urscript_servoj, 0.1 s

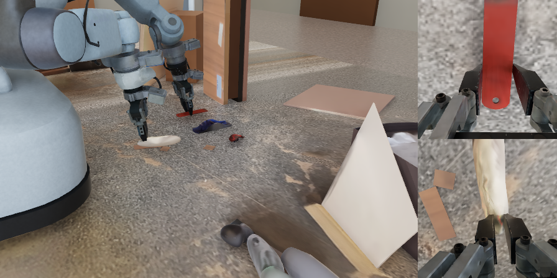R joints -72 73 -15 103 85 -8 77, 231 -58 65, 15 -2 -99, -55 -83 -7, 10. L joints 7 -62 75 -65 -119 22 -37, 499 161 29, 22 -1 -98, -4 -100 0, 31. Camera -177 -990 507, 51 76 -40, 83 -55 0
servoj([-1.2621, 1.2822, -0.2546, 1.7922, 1.4889, -0.1418, 1.3451]) # right
rq_move(229) # right
servoj([0.1210, -1.0826, 1.3087, -1.1332, -2.0853, 0.3859, -0.6391]) # left
rq_move(177) # left

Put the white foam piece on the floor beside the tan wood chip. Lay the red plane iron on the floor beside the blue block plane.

servoj([-1.2782, 1.3023, -0.2982, 1.7348, 1.4512, -0.1213, 1.2996]) # right
rq_move(255) # right
servoj([0.1350, -1.0992, 1.3143, -1.0987, -2.0748, 0.3820, -0.6177]) # left
rq_move(255) # left
